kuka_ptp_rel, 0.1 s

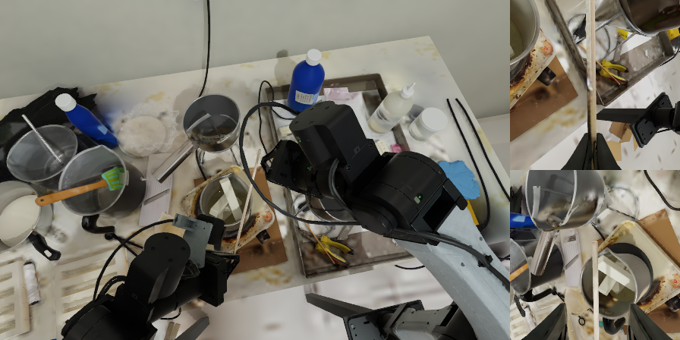R joints 33 100 120 -71 -1 60, 356 -74 336, 52 36 -77, -28 -78 -56, 40. L joints -42 74 72 -47 21 -30, 217 34 257, 23 -68 -70, -43 -71 56, 4. Camera 180 4 794, 35 -8 -93, -20 -98 1

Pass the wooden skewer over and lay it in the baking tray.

R: GRIP(38.9)
L: PTP_REL {A1 0.09, A2 -0.02, A3 -0.05, A4 0.10, A5 0.05, A6 -0.03}
L: GRIP(1.1)
